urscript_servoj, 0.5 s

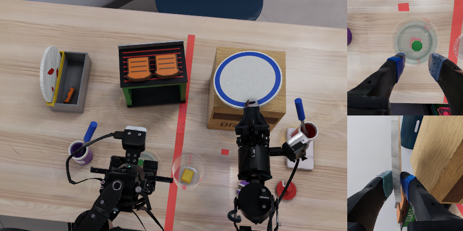R joints -15 -2 0 99 74 3 -2, 345 -130 219, 99 7 -12, -10 -25 -96, 7. L joints 13 -9 25 107 -2 25 66, 219 90 86, 42 0 -91, -1 -100 0, 29. Camera 54 -10 899, 34 4 -94, 12 -99 0
servoj([-0.2692, -0.0292, 0.0046, 1.7195, 1.2831, 0.0492, -0.0407]) # right
rq_move(235) # right
servoj([0.2347, -0.1518, 0.4294, 1.8720, -0.0277, 0.4444, 1.1438]) # left
rq_move(175) # left

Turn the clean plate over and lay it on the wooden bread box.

servoj([-0.2541, -0.0449, -0.0060, 1.4888, 1.4790, 0.3536, 0.0702]) # right
rq_move(255) # right
rq_move(174) # left
